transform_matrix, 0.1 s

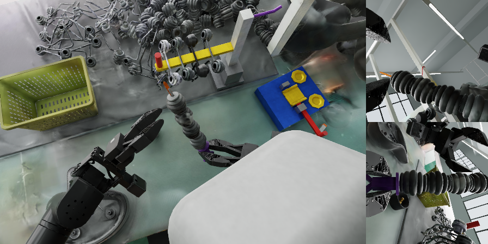R 263 -42 145, 52 84 -18, 75 -55 -37, 23. L 345 55 334, 31 -88 36, 66 -7 -75, 65. Camera 152 58 894, 27 -9 -96, -30 -95 0
right matrix: 0.403 0.754 0.519 0.263 -0.056 -0.546 0.836 -0.042 0.913 -0.366 -0.178 0.145; gripper: 0.023
left matrix: -0.687 0.658 0.310 0.345 -0.467 -0.072 -0.881 0.055 -0.558 -0.750 0.356 0.334; gripper: 0.065

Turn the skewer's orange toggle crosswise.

right matrix: 0.393 0.781 0.484 0.272 -0.085 -0.494 0.865 -0.043 0.915 -0.382 -0.128 0.139; gripper: 0.000
left matrix: -0.723 0.647 0.243 0.351 -0.418 -0.128 -0.899 0.056 -0.550 -0.752 0.363 0.349; gripper: 0.066
